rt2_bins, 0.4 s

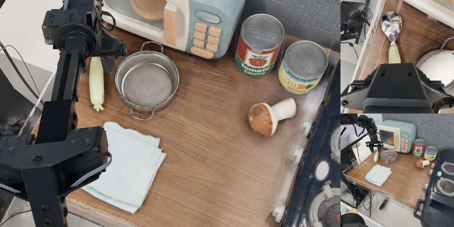R 387 207 45, 0 -1 -100, 41 -91 1, 31. Camera 61 -58 770, 37 16 -91, 39 -92 0

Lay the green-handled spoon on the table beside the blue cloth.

0 132 132 124 128 128 131 102
